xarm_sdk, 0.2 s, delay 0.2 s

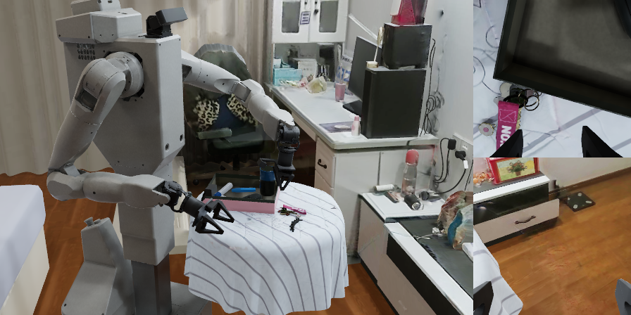R 439 -254 118, 93 -2 -36, -2 -100 0, 89. L 511 161 100, -11 -6 -99, -45 89 0, 41. Camera 964 -1594 876, -32 88 -34, 94 34 0
right.set_servo_cartesian([438.9, -254.0, 118.4, -179.6, -68.6, -1.7])
right.set_gripper_position(838)
left.set_servo_cartesian([510.7, 161.3, 99.7, 180.0, -7.1, -153.2])
left.set_gripper_position(391)

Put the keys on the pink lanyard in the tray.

right.set_servo_cartesian([438.9, -254.0, 118.2, -179.7, -68.7, -1.6])
left.set_servo_cartesian([564.9, 138.3, 71.6, 180.5, -10.5, -152.4])
left.set_gripper_position(402)
